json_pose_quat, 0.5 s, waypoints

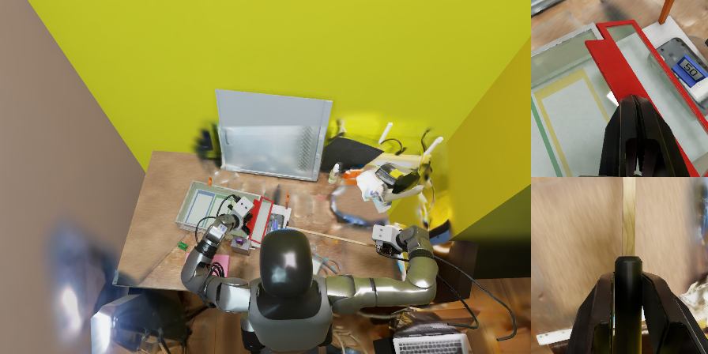R 175 -339 96, 9 29 -95, 95 -32 -1, 18. L 315 107 85, 48 -51 -71, -72 -69 1, 0. Camera -143 41 1156, 50 1 -87, -3 -100 -2
{"right": {"position": [0.175, -0.339, 0.096], "rotation": [0.095, -0.805, -0.573, -0.121], "gripper": 0.018}, "left": {"position": [0.315, 0.107, 0.085], "rotation": [0.154, 0.851, -0.363, 0.348], "gripper": 0.000}}

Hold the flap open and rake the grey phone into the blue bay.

{"right": {"position": [0.177, -0.338, 0.098], "rotation": [0.094, -0.803, -0.575, -0.125], "gripper": 0.000}, "left": {"position": [0.313, 0.113, 0.073], "rotation": [0.149, 0.855, -0.363, 0.340]}}
